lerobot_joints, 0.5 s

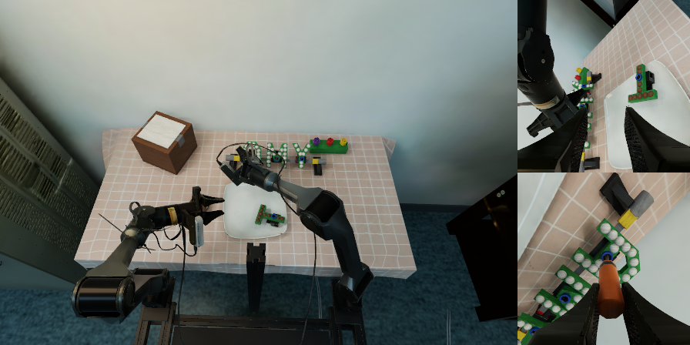R joints 48 121 -94 -50 45 -55, 437 16 134, 71 0 -70, 51 68 52, 20. L joints 3 63 -22 92 -64 -4, 205 109 208, 38 -87 -32, -64 0 -77, 34. Camera -190 -1 1019, 54 -1 -84, 1 -100 2
{"right_j1.pos": 48.4, "right_j2.pos": 120.9, "right_j3.pos": -94.0, "right_j4.pos": -49.8, "right_j5.pos": 44.7, "right_j6.pos": -55.2, "right_grip.pos": 20, "left_j1.pos": 2.6, "left_j2.pos": 62.7, "left_j3.pos": -22.0, "left_j4.pos": 92.2, "left_j5.pos": -63.6, "left_j6.pos": -4.4, "left_grip.pos": 34}

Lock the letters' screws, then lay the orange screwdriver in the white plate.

{"right_j1.pos": 48.0, "right_j2.pos": 122.2, "right_j3.pos": -95.3, "right_j4.pos": -48.6, "right_j5.pos": 45.5, "right_j6.pos": -41.2, "right_grip.pos": 0, "left_j1.pos": 2.6, "left_j2.pos": 62.7, "left_j3.pos": -22.0, "left_j4.pos": 92.2, "left_j5.pos": -63.6, "left_j6.pos": -4.4, "left_grip.pos": 35}
